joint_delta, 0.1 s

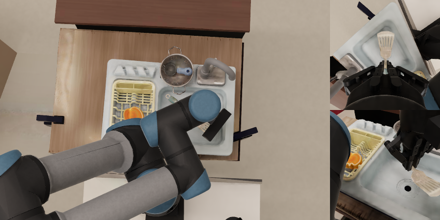R joints -241 -131 149 -107 -84 63, 230 -87 118, 8 7 -99, -82 57 -2, 9. Camera 17 -17 1539, 15 0 -99, 6 -100 1

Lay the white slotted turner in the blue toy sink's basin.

R503524521455500503491
